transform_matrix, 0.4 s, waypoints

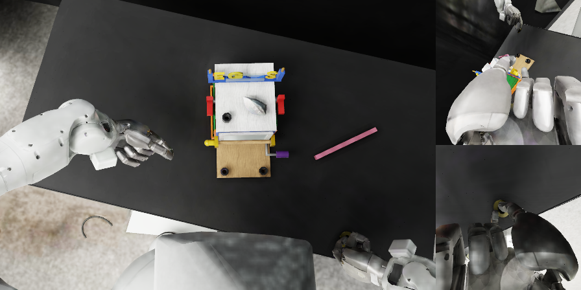R 226 -322 20, 58 6 -81, 17 -98 6, 10, tips -41 -85 193, -40 -101 193, -24 -78 96, -5 -82 91, 16 -87 80. L 319 186 151, -33 -93 -18, 13 14 -98, 26, tips -45 77 196, -44 111 196, -25 77 99, -5 79 94, 14 83 85. Camera 245 48 1012, 15 4 -99, 24 -97 0
right matrix: 0.794 0.174 0.583 0.226 0.173 -0.983 0.057 -0.322 0.583 0.056 -0.811 0.020; gripper: 0.010; thumb: -0.041 -0.085 0.193; index: -0.040 -0.101 0.193; middle: -0.024 -0.078 0.096; ring: -0.005 -0.082 0.091; little: 0.016 -0.087 0.080
left matrix: -0.934 0.130 -0.333 0.319 0.350 0.144 -0.925 0.186 -0.072 -0.981 -0.180 0.151; gripper: 0.026; thumb: -0.045 0.077 0.196; index: -0.044 0.111 0.196; middle: -0.025 0.077 0.099; ring: -0.005 0.079 0.094; little: 0.014 0.083 0.085

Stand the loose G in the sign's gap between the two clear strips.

right matrix: 0.794 0.172 0.583 0.226 0.172 -0.983 0.056 -0.322 0.583 0.056 -0.811 0.016; gripper: 0.009
left matrix: -0.934 0.130 -0.332 0.319 0.349 0.145 -0.926 0.186 -0.073 -0.981 -0.181 0.151; gripper: 0.028; index: -0.044 0.110 0.196
